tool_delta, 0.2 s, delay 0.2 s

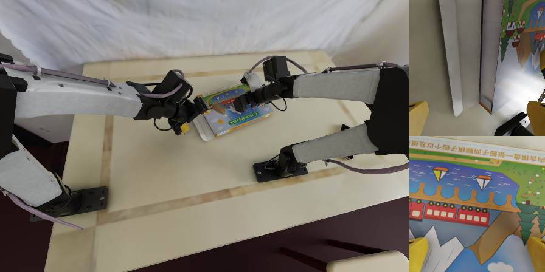R 222 513 435, -28 85 45, 83 -2 56, 94. L 10 499 316, 57 77 26, 69 -63 35, 93. Camera 567, 8 89 44, 100 -8 0

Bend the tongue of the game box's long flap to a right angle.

R484493505502495499500 L501493520511501502501
